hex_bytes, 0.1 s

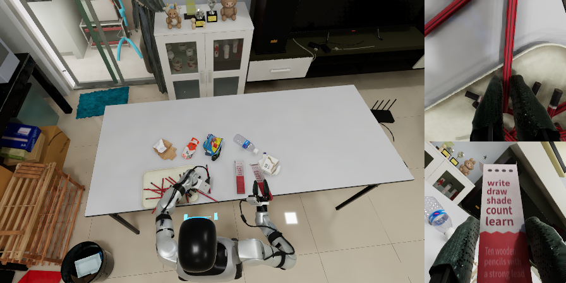R 226 1011 421, 0 -30 95, 70 -68 -22, 42. L -98 1164 443, 5 100 4, -44 6 -90, 6. Camera 1185, 0 84 54, 100 0 0

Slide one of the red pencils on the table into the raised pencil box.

800800800800800800FFF7FE8017FC80E7FC803FFF
